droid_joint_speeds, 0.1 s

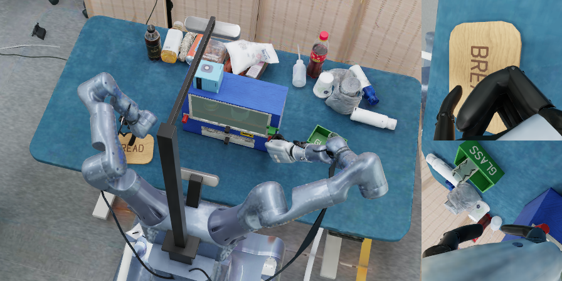R joints 34 -43 32 -106 -5 -28 -185, 371 -238 178, 73 -26 -63, -22 79 -58, 25, tips -2 95 116, -15 118 145, -20 78 90, -37 80 83, -54 81 72. L joints -70 -76 -5 -99 -40 62 78, 335 331 31, -45 5 -89, 87 28 -42, 83, tips 4 78 141, 17 147 152, 19 79 82, 36 83 73, 54 83 67. Camera -562 -215 1787, 47 13 -87, 26 -96 0

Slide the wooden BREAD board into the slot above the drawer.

[0.00, 0.00, 0.00, 0.00, 0.00, 0.00, 0.00, 0.71, 0.000, 0.000, 0.000, 0.000, 0.000, 0.000, 0.000, 0.000, 0.000, 0.000, 0.000, 0.000, 0.000, 0.000, 0.000, 0.02, 0.00, 0.00, -0.20, 0.08, 0.15, -0.14, 0.13, 0.000, 0.000, 0.000, 0.000, 0.000, 0.000, 0.000, 0.000, 0.000, 0.000, 0.000, 0.000, 0.000, 0.000, 0.000]
